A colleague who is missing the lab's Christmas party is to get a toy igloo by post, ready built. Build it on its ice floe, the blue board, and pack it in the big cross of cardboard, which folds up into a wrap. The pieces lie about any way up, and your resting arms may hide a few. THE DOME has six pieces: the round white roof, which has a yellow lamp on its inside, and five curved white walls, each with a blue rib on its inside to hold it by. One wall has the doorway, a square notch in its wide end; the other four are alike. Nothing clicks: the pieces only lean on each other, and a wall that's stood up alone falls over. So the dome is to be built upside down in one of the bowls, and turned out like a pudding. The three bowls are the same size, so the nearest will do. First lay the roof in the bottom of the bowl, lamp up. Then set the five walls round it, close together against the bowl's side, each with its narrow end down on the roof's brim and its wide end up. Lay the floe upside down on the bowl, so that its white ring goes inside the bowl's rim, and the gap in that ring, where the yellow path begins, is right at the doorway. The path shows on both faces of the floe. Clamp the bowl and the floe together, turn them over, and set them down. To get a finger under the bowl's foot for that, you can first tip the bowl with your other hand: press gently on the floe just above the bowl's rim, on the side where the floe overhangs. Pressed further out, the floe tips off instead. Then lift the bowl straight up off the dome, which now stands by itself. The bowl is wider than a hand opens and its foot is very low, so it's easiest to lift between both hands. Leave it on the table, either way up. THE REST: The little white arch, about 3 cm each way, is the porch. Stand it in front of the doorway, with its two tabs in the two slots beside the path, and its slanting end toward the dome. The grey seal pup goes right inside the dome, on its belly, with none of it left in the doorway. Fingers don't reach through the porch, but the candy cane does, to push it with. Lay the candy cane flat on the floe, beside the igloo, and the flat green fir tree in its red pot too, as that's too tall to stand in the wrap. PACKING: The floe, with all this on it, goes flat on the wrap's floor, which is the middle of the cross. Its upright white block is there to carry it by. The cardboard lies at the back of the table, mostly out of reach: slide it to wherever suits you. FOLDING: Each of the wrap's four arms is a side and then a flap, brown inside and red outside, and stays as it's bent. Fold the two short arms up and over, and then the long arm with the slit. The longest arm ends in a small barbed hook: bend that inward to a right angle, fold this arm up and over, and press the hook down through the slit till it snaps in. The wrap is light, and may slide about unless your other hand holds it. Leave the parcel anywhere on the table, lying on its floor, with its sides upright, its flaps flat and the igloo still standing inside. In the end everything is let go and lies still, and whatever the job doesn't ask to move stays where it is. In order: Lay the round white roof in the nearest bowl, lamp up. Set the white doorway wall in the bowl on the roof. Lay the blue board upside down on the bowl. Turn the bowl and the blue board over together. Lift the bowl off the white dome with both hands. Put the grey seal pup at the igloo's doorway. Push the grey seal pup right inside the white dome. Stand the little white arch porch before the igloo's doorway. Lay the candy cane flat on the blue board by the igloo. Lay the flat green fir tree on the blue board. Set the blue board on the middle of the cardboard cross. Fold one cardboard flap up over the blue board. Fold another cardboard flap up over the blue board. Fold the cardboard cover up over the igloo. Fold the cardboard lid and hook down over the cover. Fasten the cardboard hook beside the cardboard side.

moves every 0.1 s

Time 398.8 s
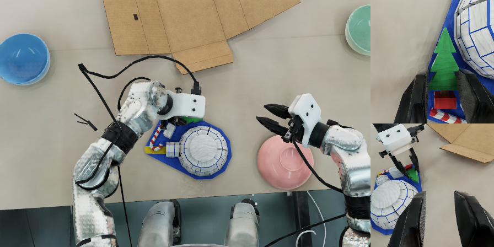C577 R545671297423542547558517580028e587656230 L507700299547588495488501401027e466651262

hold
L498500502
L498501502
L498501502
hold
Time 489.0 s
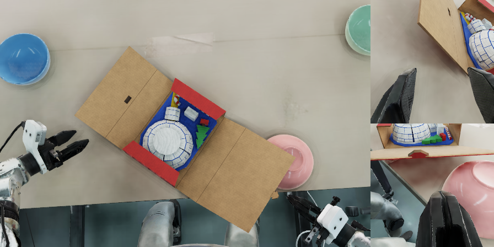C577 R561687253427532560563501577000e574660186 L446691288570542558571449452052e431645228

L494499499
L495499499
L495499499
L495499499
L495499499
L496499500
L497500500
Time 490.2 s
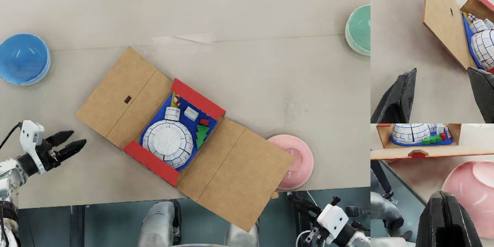C577 R561687253427532561564500577000e574660186 L445691288568543559572449453052e431646228

R486502512 L514502511
R480503515 L520503515
R478505516 L522504516
R479505515 L521504515
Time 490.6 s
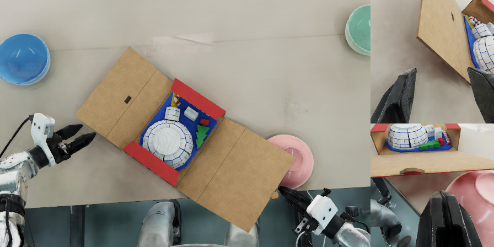C577 R557687258427531561565500576000e574662187 L449692292568543559573449453052e431647230

R479506515 L521503515
R483505511 L517501512
R487504507 L514501510
R490497504499497499500 L510497505501501500500
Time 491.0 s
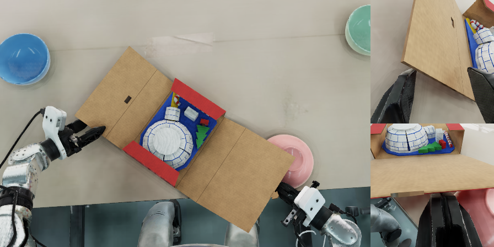C577 R551689262427531561564501576000e575663189 L455693296568544559573449454052e432648232

R491492504499496499500 L507494502502502501500
R489483506499494499500 L507487499504503502500e497496493
R488476509500494500500 L508481498506504504500e495492490
R484472511501493500500 L510477496507504505500
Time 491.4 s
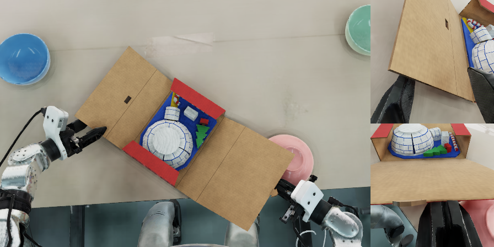C577 R548684263424535555559501580000e579661192 L456690295567545559574454450052e431646230

R483471511500493501500 L513475496507505505500
R481471513500492500500 L516476493508506505500
R479471514500491500500 L517477492509506506500
R477473515499491500500 L520477490510507506500
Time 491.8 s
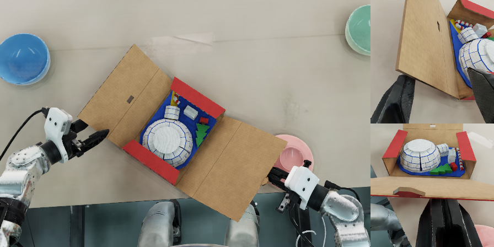C577 R542674268420537547551500586000e585658201 L459683292567546558574464444052e430640226

R477475515499491500500 L521478489510507506500
R476478516498491499500 L523480487510508506500
R475482516498491499500 L524482486510508507500
R475486516497491500500 L525485485510508507500
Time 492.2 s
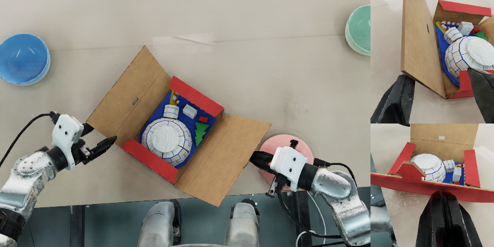C577 R533666274416539537540499592000e589654215 L465678288566548558573477435052e430634222

R476489517497492500500 L525487484510508506500
R477493517497493499500 L524489485510508506500
R479496515497493499500 L523490485509507506500
R481499514497494499500 L521493486508506505500
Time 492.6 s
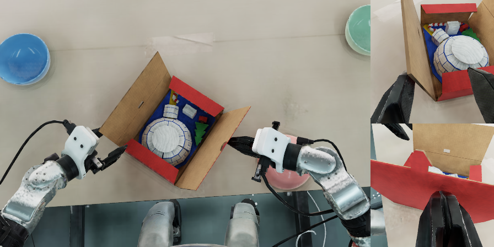C577 R525662279413540530532499595000e589652228 L471675283566548558570490429053e431630219

R482500514497494499500 L520495487507506504500
R481509505498496499500 L519497488507506504500
R482518498499497499500 L518498488506506504500
R483525489 L513499491504505502500
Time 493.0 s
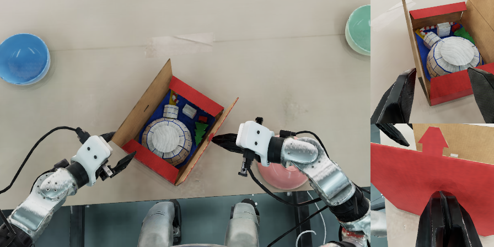C577 R518667280411541522526504597000e587655234 L477674280566548558566501425053e431628217

R483527484 L508499494501503500500
R484527480504499500500 L505500497
R483526481505499501500 L504500497
R483524482505499501500 L503500497
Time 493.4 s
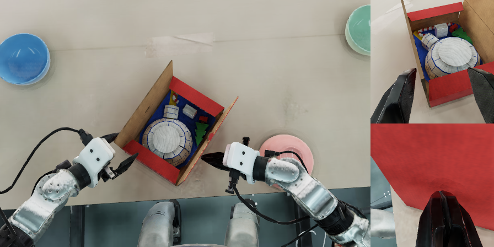C577 R513678272411540522526505596000e585661229 L478674279566548558565502424053e431628217

R484522484505498500500 L503500497
R489513490505498500500 L503501498
R490512493504498500500 L503501498
R490511494504499500500 L503501498
